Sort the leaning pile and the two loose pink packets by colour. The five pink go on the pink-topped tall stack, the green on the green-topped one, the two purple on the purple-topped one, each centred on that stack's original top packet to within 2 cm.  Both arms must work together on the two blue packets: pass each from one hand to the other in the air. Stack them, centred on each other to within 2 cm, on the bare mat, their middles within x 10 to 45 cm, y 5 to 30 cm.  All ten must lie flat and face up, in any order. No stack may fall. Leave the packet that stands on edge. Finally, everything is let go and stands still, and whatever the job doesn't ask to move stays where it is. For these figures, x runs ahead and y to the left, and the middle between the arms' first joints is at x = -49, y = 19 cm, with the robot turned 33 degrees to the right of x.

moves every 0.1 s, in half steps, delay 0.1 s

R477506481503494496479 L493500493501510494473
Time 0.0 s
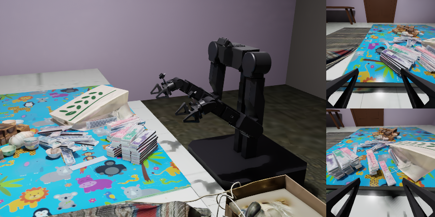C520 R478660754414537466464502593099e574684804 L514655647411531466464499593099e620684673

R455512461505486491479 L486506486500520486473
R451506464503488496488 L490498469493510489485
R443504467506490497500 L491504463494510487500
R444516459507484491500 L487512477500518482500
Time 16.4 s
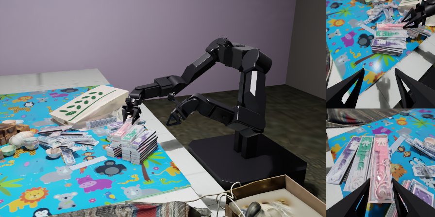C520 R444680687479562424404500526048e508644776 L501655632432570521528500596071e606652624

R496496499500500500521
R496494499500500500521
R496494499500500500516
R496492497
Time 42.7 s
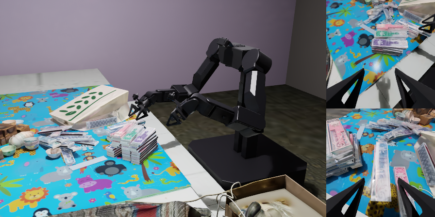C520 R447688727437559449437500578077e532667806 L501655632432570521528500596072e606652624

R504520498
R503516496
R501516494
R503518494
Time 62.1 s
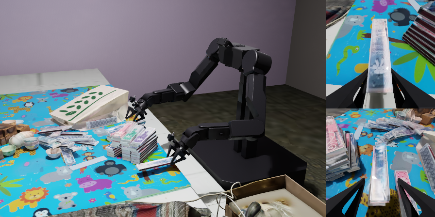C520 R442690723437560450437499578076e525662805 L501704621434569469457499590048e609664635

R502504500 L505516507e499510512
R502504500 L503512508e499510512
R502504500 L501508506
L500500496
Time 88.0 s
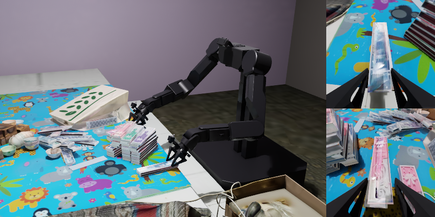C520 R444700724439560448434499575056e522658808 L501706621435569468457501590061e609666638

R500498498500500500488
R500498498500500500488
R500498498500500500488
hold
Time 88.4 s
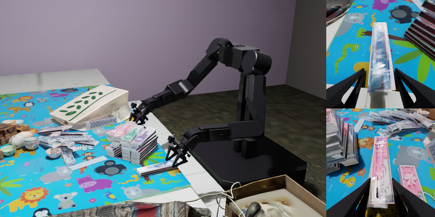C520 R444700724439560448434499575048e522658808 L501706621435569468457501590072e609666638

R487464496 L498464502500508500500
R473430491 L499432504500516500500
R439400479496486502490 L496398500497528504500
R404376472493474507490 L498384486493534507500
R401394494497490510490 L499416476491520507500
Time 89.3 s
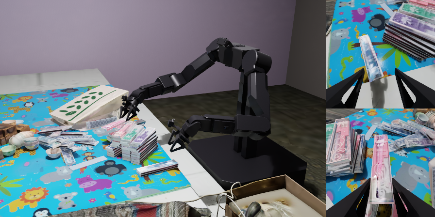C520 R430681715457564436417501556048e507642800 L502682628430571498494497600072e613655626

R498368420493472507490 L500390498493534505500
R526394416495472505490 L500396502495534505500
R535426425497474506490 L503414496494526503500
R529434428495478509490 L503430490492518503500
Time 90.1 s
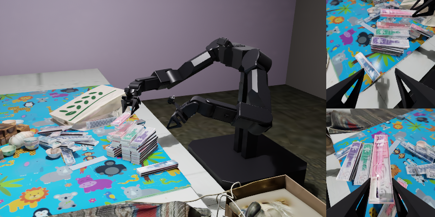C520 R443667691479562424404502528048e502634787 L501659633431570520526498597072e610642617

R485490492 L504480485
R492488485 L506486485496502500500
R496488482498498502490 L504484487
R496490486 L506486483
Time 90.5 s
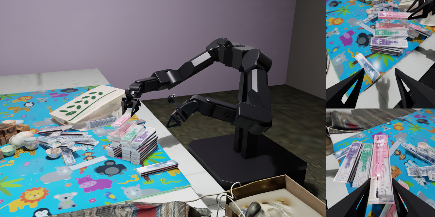C520 R443669689479561424404501527048e502634785 L501658634431570521528499596072e610642616

R491490495 L506488485
R489486495499500504490 L506488485
R493488493 L506486485496500499500
R493490491499498504490 L506486485
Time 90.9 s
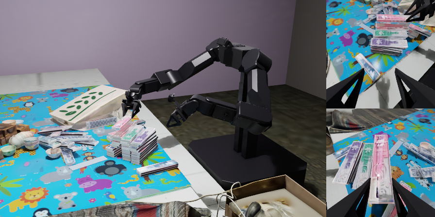C520 R444672688479561424404501527048e502634784 L501657634432570521528499596072e610641616

R493484491 L504488483
R490482497 L506492485
R488478499 L506492487
R488476499 L506492487
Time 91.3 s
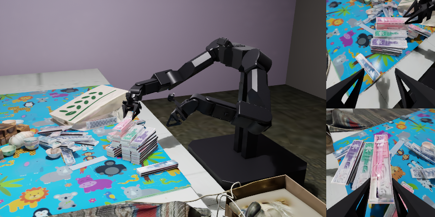C520 R445673687480561423403501526048e502634783 L501656633432570521528499596072e610641616

R488476499 L506492485
R486476500 L506492485
R486474500 L506492485
R488476499 L506492487
R488476499 L506492485
R488476499 L505494489
R488476499 L503494492
R488476499 L503494492
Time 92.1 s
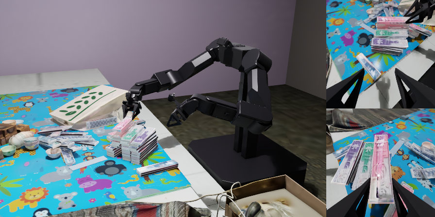C520 R445673687480561423403501526048e502634783 L501656632432570520528500596072e610640616

R488474499 L503494492
R488478499 L503494494
R490478499 L503494494
R490478499 L503496494
R490478499 L501498496
R490478499 L501498494
R490478499 L501498496
R490478499 L502498498
R490478499
R492484499
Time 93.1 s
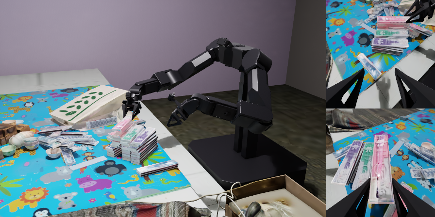C520 R444671687480561423403500526048e502634783 L502656632432570520528500596072e610640615

R496494500
hold
hold
hold
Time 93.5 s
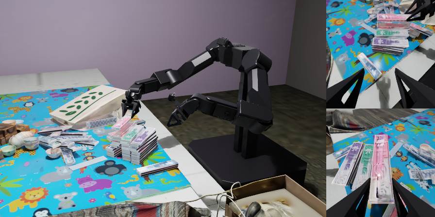C520 R444671687479560423403500526048e502633783 L502656631432571519528500596072e611640615

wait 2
R498514500502500498490
R498528500505500495490
R497538504507502495490
R503536496
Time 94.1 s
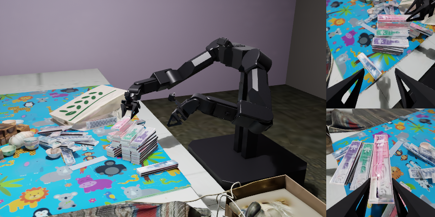C520 R442674688480562424404501527048e502633782 L502656632432571519528500596072e611640615

R507526493
R505522495
R504514498502498500525
R504512498502498500525
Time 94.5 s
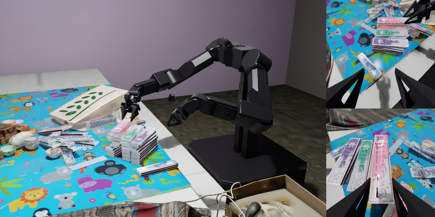C520 R443676688480562424403501526053e502632781 L502656632432571520528500596072e611640615

R503508496502500500519
R503508496
R505506495
R507506495
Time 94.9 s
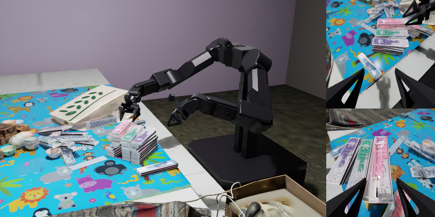C520 R443676688480562424403501526071e502632781 L502656632432571520528500596072e611640615

R507506495
R505476507500504500507
R502446518500510500507
R507440537492516501505
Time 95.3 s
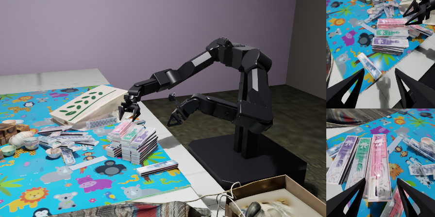C520 R442670688477563426405500530077e502633784 L502656632432571520528500596072e611640615

R505476570496522500500
R520518578500520496500
R531548573499518494500
R536550564495518495500
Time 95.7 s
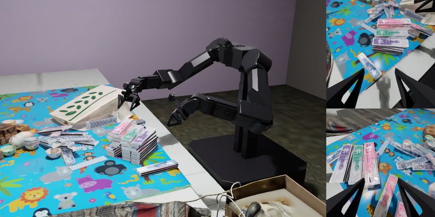C520 R439663700463561430410497544077e504638794 L502656632432571519528500596072e611640615

R536554564497518494500
R538572564501520496500
R538582560502522498500e561572541
R545586551499520494500e563572535
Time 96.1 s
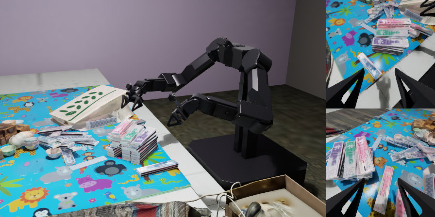C520 R441668711452560435418497558077e511646804 L502656632432571519528500596072e611640615

R544592545499522492500
R537588542501520496500
R535586540499518494500
R532570532501512494500
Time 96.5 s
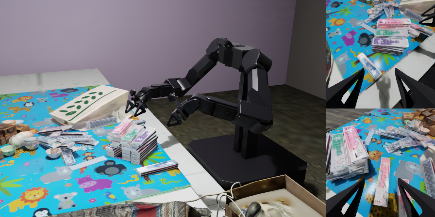C520 R445681719442558443429499571077e519656807 L502656632432571519528500596072e611640615

R529566523501508494500
R522560515500508496500
R524566517501508494500
R528572517503506492500
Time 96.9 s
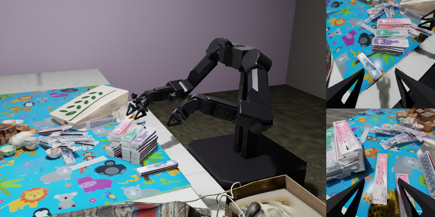C520 R445685722438557446433498575077e523659809 L502656632432571519528500596072e611640615

R528568513503506492500
R526566511503506490500
R526564511503504490500
R526564513503504492500
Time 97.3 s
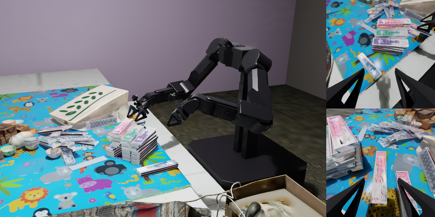C520 R445688722437557448435498576077e524661808 L502656632432571519528500596072e611640615

R526566515503504492500
R528566513503504490500
R528560511503504490500
R525552509503502492500
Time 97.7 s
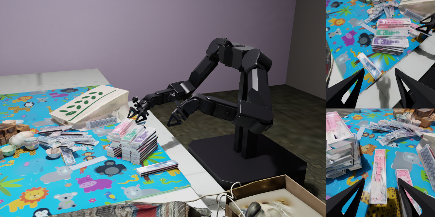C520 R445691723436557449437498577077e525661808 L502656632432571519528500596072e611640615

R525548509503502492500
R525548509503502490500
R525548509503502490500
R525546507503500492500
R525546507503500492500
R525548509503502492500
R523548509503502492500
R525548509503500492500
R525548509503500492500
R525546509503502492500
R525548509503502490500
R525548509503500492500
R525546509503500492500
R525548509503502490500
R525546509503502492500
R525546509503502492500
R525546507503500492500
R527546507503500492500
R525546507503502492500
R525546507503502492500
R527546507503500492500
R525546507503500492500
R525546509503500492500
R525556507503502492500
R525564505503502490500
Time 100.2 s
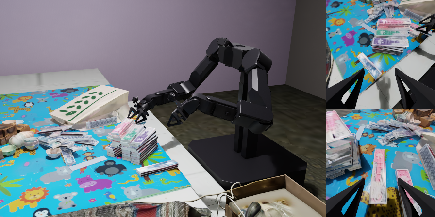C520 R445691723435556449437498578077e525662808 L502656632432571519528500596072e611640615

R527570503503502490500
R527566503503502490500
R529566504505500489500
R529566506505500491500
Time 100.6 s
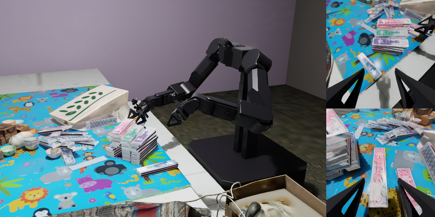C520 R444694723435557450438499578077e525662807 L502656632432571519528500596072e611640615

R529566508503500492500
R531564506503500490500
R533564506505500489500
R533558504505500489500
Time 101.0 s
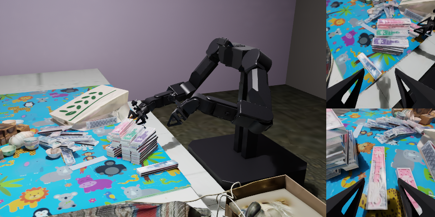C520 R444696723434556450438498579077e525662806 L502656632432571519528500596072e611640615

R533554504503500490500
R533552504503500492500
R533552506503500492500
R535554506505498489500
R535554506505498489500
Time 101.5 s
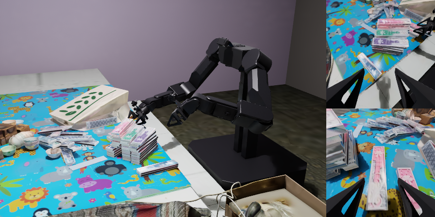C520 R444696723434556450438498579078e526662806 L502656632432571519528500596072e611640615

R531552506503500492500
R531550506503500492500
R533552506505500489500
R533554506505500489500
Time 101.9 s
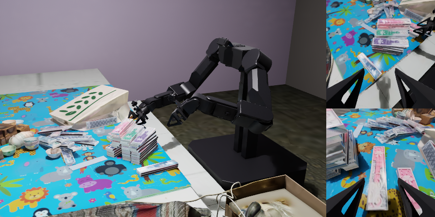C520 R444696723434556450438498579078e526662806 L502656632432571519528500596072e611640615

R533552504503500492500
R533550504503500492500
R533552506505500491500
R533552506505498489500
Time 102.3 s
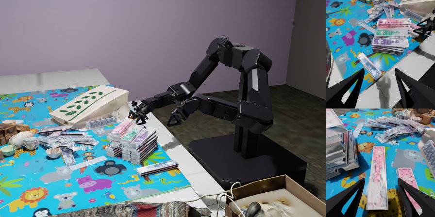C520 R444696723434556450438498579078e526662806 L502656632432571519528500596072e611640615

R533552504503498490500
R531552506503500492500
R531552506503500492500
R533552506503500490500
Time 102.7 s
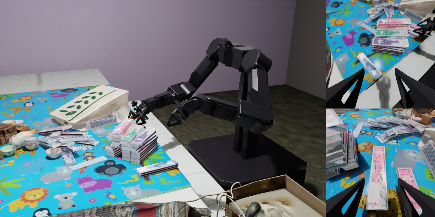C520 R444696723434556450438498578078e526662806 L502656632432571519528500596072e611640615

R533552506505500489500
R533552506505500489500
R533550504503500490500
R533550504503500492500
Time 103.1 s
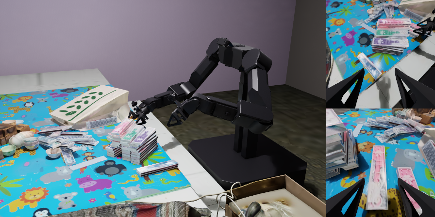C520 R444696723434556450438498579078e526662806 L502656632432571519528500596072e611640615

R533550504503500492500
R533550504503498490500
R533550504503498490500
R531550506503500492500
R531550506503500492500
R533552506503500490500
R533552506503500490500
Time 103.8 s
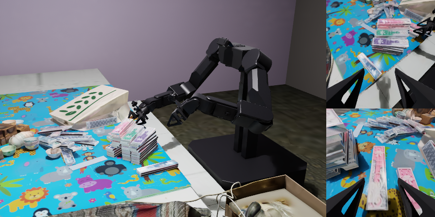C520 R444696723434556450438498578078e526662806 L502656632432571519528500596072e611640615

R533552506503500492500
R533550506503500492500
R533552506505500489500
R533552506505500489500
R533550504503500492500
R533548504503498492500
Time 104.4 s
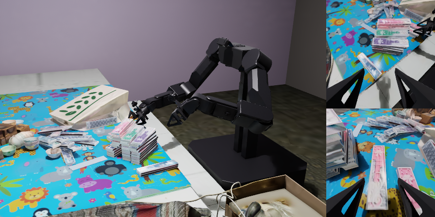C520 R444697723434556450438498579078e526663806 L502656632432571519528500596072e611640615

R533550504503498490500
R533550504503500490500
R531550506503500492500
R531548504503500492500
R531550504503500490500
R533550504503500490500
R531550504503500492500
R533548504503500492500
R533550504503500490500
R533550504503498490500
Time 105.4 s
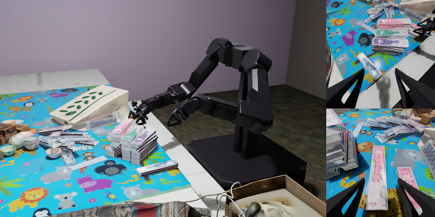C520 R444697723434556450438498579078e526663806 L502656632432571519528500596072e611640615

R533550504503498490500
R531550506505500491500
R531550506505500491500
R531550504503500490500
R533550504503500490500
R531550504503500492500
R531548504503500492500
R533550504503500490500
R533550504503498490500
R533550504503500490500
R531548506503500492500
R531548504503500492500
R531550506503500490500
R533550504503500490500
R525538505503500494500
R516526502
R518528502
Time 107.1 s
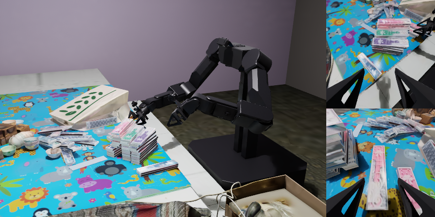C520 R444697723435557450438498579078e526663806 L502656632432571519528500596072e611640615

R518528502
R520530502
R522532501
R525538503501500494500
R529542503501500492500
R531548504503500492500
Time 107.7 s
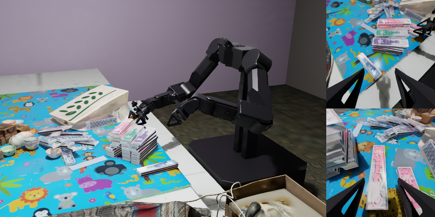C520 R444697723434557450438498579078e526663806 L502656632432571519528500596072e611640615

R533548504503498492500
R533548504503498492500
R531548506503500492500
R531550506503500490500
R533550504503500490500
R531550506503500492500
R531548504503500492500
R533550504503500490500
R533550504503500490500
R533550504503498490500
R533550504503498492500
R531548506503500492500
R531550506505500489500
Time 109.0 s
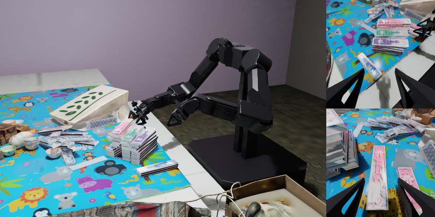C520 R444697723434556449438498578078e526663806 L502656632432571519528500596072e611640615

R531550506505500489500
R531548506503500492500
R531548504503500492500
R531548504503500492500
R531548504503500492500
R531548504503500492500
R533548504503500492500
R533548504503498490500
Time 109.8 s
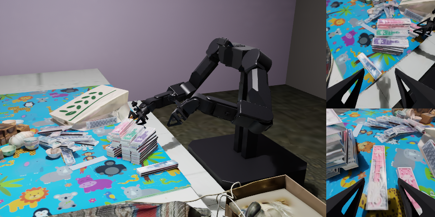C520 R445698723435557450438498579078e526663806 L502656632432571519528500596072e611640615

R527540503503498492500
R519530504
R517528504
R519528504
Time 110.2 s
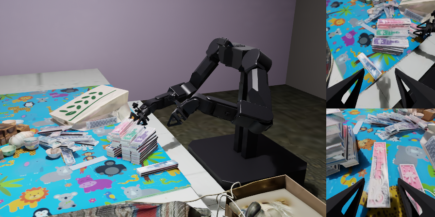C520 R446699723436558450438499578078e527664806 L502656632432571519528500596072e611640615

R517528504
R518528502
R516528502
R518528502
R519528504
R518528502
R518528502
R518528502
R518528502
R518528502
R516526502
R512520502
R504508501
hold
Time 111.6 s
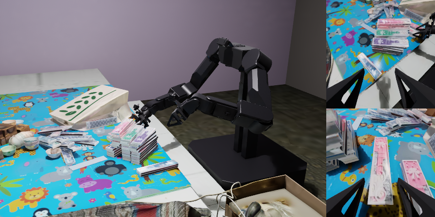C520 R448703724437560450438499578078e528664806 L502656632432571519528500596072e611640615

hold
R500500500500500500460
R500500500500500500460
R500500500500500500471
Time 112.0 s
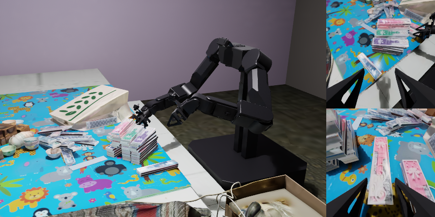C520 R448703724437560451438499578056e528664806 L502656632432571519528500596072e611640615

R500500500500500500488
R500500500500500500488
R500500500500500500488
R490466503
R479432509
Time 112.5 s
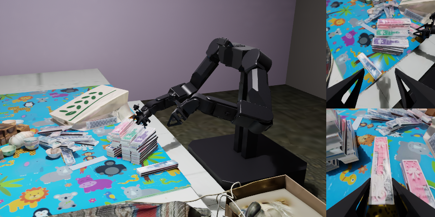C520 R448703724438561451438499578048e527663807 L502656632432571519528500596072e611640615

R453396514498488502490
R426370517495476509490
R412378525496488517490
R405380528498488514490
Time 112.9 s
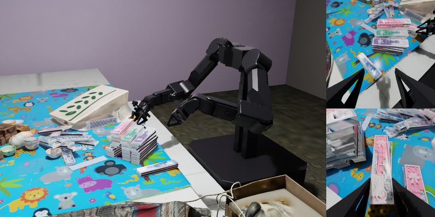C520 R444690725445562443429501570048e521657809 L502656632432571519528500596072e611640615

R422392518499472506490
R403366514499470508490
R412388523499490510490
R423394514499488508490
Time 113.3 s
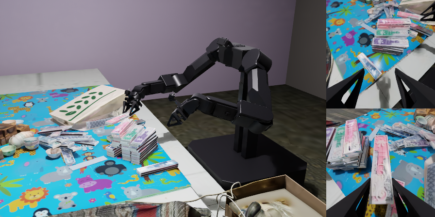C520 R436677724458561433416502555048e512646810 L502656632432571519528500596072e611640615

R465404474500470504490
R456378453499472506490
R477374428493474509490
R504408419495476507490
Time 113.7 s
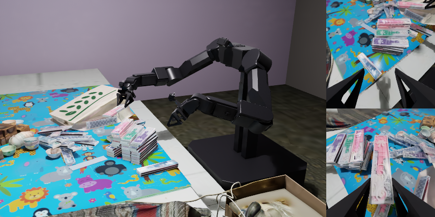C520 R431662718472562426407501536048e503634804 L502656632432571519528500596072e611640615

R517440429497478504490e481470448
R514446438497488504490
R508436433495498507490
R515430428493498509490
